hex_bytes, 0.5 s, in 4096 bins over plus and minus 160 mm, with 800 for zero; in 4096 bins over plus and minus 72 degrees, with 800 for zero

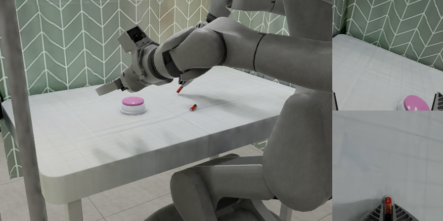R 64 375 1250, -38 91 16, -58 -37 72, 8. L -122 268 911, -48 39 78, 73 -32 61, 119. Camera 427, 0 36 93, 100 -1 0

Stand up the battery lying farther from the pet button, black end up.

5E5A2B89F8B9702605FFF80080080080080080002C
